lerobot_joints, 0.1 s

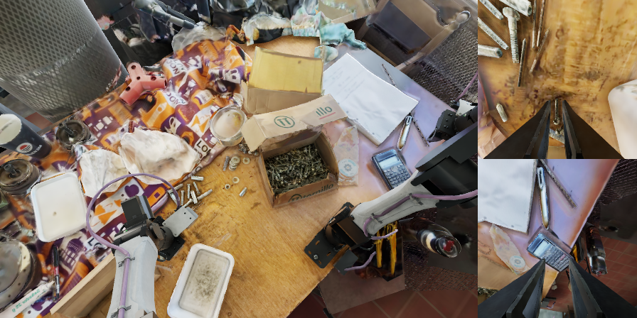R joints -94 108 93 -72 -1 -22, -21 -593 142, 2 -4 -100, -95 -31 0, 33. L joints -18 110 65 -41 9 67, 313 102 14, 0 -16 -99, -100 -9 2, 16. Camera 146 3 794, 25 -24 -94, -69 -72 0
{"right_j1.pos": -93.8, "right_j2.pos": 108.1, "right_j3.pos": 92.6, "right_j4.pos": -72.2, "right_j5.pos": -1.1, "right_j6.pos": -21.6, "right_grip.pos": 37, "left_j1.pos": -17.6, "left_j2.pos": 110.4, "left_j3.pos": 64.6, "left_j4.pos": -41.4, "left_j5.pos": 9.0, "left_j6.pos": 66.9, "left_grip.pos": 18}

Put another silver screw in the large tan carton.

{"right_j1.pos": -93.8, "right_j2.pos": 108.1, "right_j3.pos": 92.6, "right_j4.pos": -72.2, "right_j5.pos": -1.1, "right_j6.pos": -21.6, "right_grip.pos": 38, "left_j1.pos": -17.9, "left_j2.pos": 110.4, "left_j3.pos": 64.4, "left_j4.pos": -41.6, "left_j5.pos": 8.7, "left_j6.pos": 66.7, "left_grip.pos": 12}
